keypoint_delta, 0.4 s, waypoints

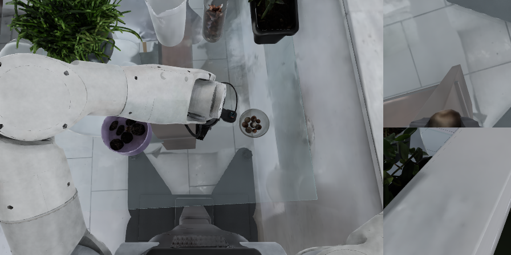R 514 446 404, -41 56 72, 87 -1 49, 79. L 48 743 195, 14 99 4, -26 8 -96, 16. Camera 855, 0 97 22, 100 0 0

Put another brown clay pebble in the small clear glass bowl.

R500500500496500498504500502 L614521506524496509516498480
